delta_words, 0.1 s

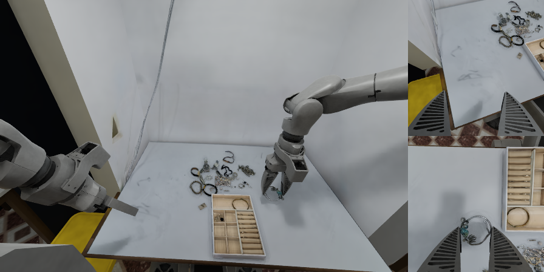R 271 505 415, 0 100 -1, -100 0 1, 65. L -248 432 301, 15 91 38, 93 0 -36, 119. Base. Camera 577, 1 53 85, 100 -2 0

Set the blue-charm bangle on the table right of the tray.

R right 11 up 1 near 20 cw 7 close 5 L right 0 tipaway 0 close 1 B500500500
